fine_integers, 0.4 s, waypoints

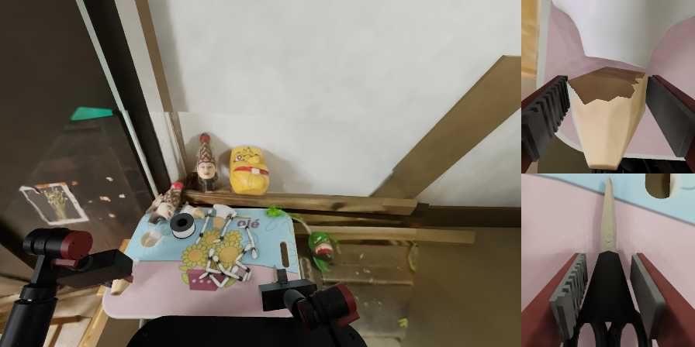R 407 -86 19, 53 7 -84, 15 -99 1, 28. L 401 391 42, 17 -9 -98, 22 -97 12, 50. Base. Camera 104 -3 739, 76 -2 -65, 0 -100 4
40672,-8574,1931,-29726,-2229,-8706,2843,40097,39106,4227,30071,3437,2366,4981,0,0,0

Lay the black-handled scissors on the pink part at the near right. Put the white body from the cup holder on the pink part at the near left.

40495,-8262,1546,-29726,-2229,-8706,0,40050,39149,3681,30067,3450,2364,756,-59,23,-2
